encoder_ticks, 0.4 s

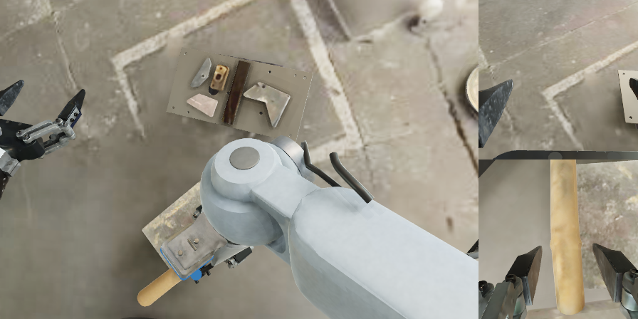R joints -37 56 -45 93 -19 -7 -62, 186 3 79, -32 38 -87, 77 64 0, 49. L joints 92 -70 -25 -115 -18 27 -4, 415 202 212, 79 -14 -59, -16 -99 2, 101. Camera 308 -201 728, 1 25 -97, 1 -97 -25
1628,2684,1540,3102,1828,1970,1341,49,3097,1256,1765,743,1842,2361,1999,101

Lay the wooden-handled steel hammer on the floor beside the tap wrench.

1628,2686,1539,3099,1827,1974,1340,0,3097,1256,1765,743,1842,2361,1999,101
